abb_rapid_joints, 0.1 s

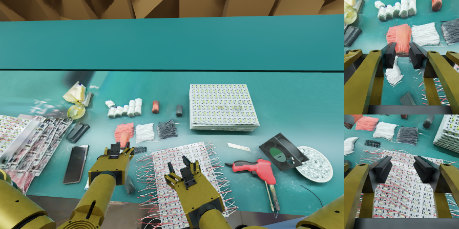R joints -22 84 4 -105 28 94 82, 414 -48 111, 60 30 -74, 44 -90 0, 44. L joints 21 93 8 -92 -37 114 -110, 471 172 104, 62 24 -74, 13 -97 -21, 26. Camera 296 -59 626, 53 7 -84, 6 -100 -4
T_ROB_R: MoveAbsJ [-22.1,84.2,3.9,-105.3,27.6,94.0,82.0], vmax, fine, tool0;
T_ROB_R: g_MoveTo 44.5;
T_ROB_L: MoveAbsJ [21.3,93.0,7.8,-92.1,-37.2,114.3,-110.4], vmax, fine, tool0;
T_ROB_L: g_MoveTo 25.9;

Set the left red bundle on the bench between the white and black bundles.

T_ROB_R: MoveAbsJ [-22.1,84.4,4.1,-105.1,27.7,94.0,81.9], vmax, fine, tool0;
T_ROB_R: g_MoveTo 46.2;
T_ROB_L: MoveAbsJ [22.0,97.0,15.9,-98.1,-43.5,117.3,-120.0], vmax, fine, tool0;
T_ROB_L: g_MoveTo 12.6;
